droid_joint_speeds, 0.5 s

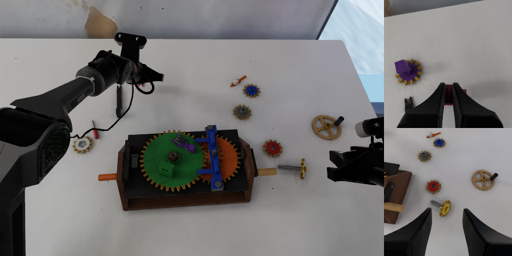R joints -25 53 -36 35 50 -56, 239 -315 197, 65 13 -75, 20 -98 0, 39. L joints -17 130 -99 8 24 -11, 566 133 70, 63 -11 -77, -22 -98 -3, 9. Camera 2 4 683, 52 -3 -85, -2 -100 2

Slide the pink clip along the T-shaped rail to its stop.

[0.00, 0.00, 0.00, 0.00, 0.00, 0.00, 0.60, -0.01, -0.03, 0.02, 0.01, 0.01, -0.02, 1.00]
